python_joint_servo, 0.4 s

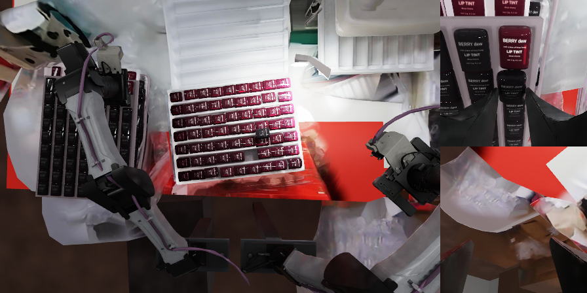R joints -43 109 110 -91 0 -90, 228 -395 281, -2 1 -100, 73 -68 -2, 87. L joints 25 147 138 -68 8 27, 471 343 135, 26 -2 -97, -5 -100 1, 30. Camera 295 -2 939, 4 6 -100, 0 -100 -6
right.servo_j([-0.752, 1.908, 1.917, -1.596, 0.003, -1.574])
right.gripper.move(0.087)
left.servo_j([0.436, 2.566, 2.416, -1.192, 0.131, 0.465])
left.gripper.move(0.030)

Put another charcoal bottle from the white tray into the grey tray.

left.servo_j([0.433, 2.550, 2.361, -1.166, 0.127, 0.463])
left.gripper.move(0.026)
